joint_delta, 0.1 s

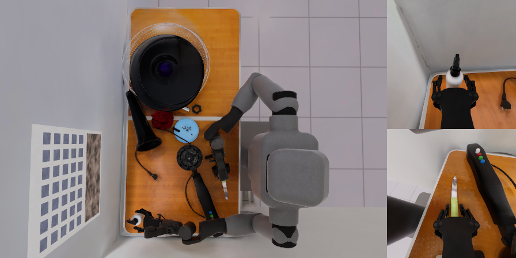R joints 9 29 -52 -112 -12 28 59, 176 78 15, -19 72 -67, 97 26 0, 33. L joints -4 10 -4 -95 -7 29 -9, 588 282 107, 94 -7 -33, -7 -100 0, 69. Camera 323 -89 1407, 0 -5 -100, -100 -2 0

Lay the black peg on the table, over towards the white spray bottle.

R500500500500500500500501 L500500500500500500500501
